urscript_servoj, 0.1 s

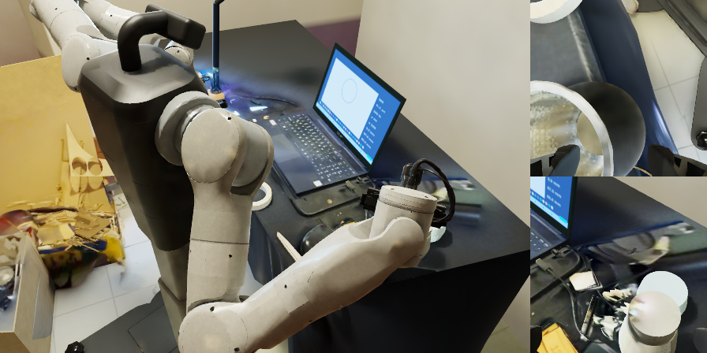R joints -132 -63 167 -130 18 49 77, 251 -410 253, 76 29 -59, 37 -93 2, 82. L joints 119 17 -96 -136 -4 2 -44, 265 180 102, 9 -33 -94, -70 65 -29, 36. Camera -342 -614 853, 53 51 -68, 69 -72 0
servoj([-2.2955, -1.0978, 2.9155, -2.2684, 0.3214, 0.8524, 1.3476]) # right
rq_move(0) # right
servoj([2.0794, 0.2948, -1.6769, -2.3724, -0.0652, 0.0349, -0.7625]) # left
rq_move(143) # left

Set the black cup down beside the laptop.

servoj([2.1394, 0.3194, -1.7147, -2.3607, -0.0640, 0.0477, -0.7331]) # left
rq_move(144) # left
